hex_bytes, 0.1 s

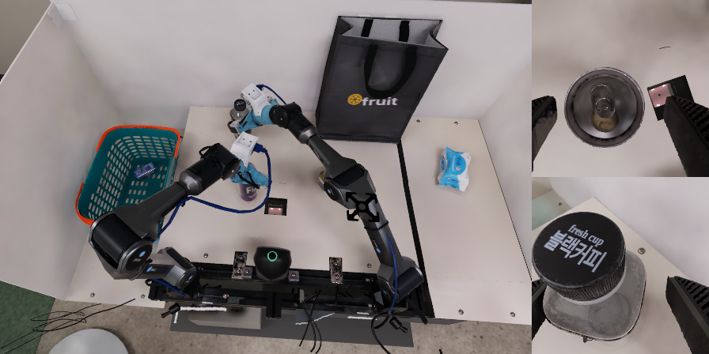R -73 846 726, -57 63 53, 69 1 73, 94. L -54 813 470, 16 91 38, 91 1 -41, 92. Camera 1093, 0 87 50, 100 0 0

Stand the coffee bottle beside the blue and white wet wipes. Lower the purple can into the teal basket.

7FD7FE81C8008008000E37FC7FF81780080080012A
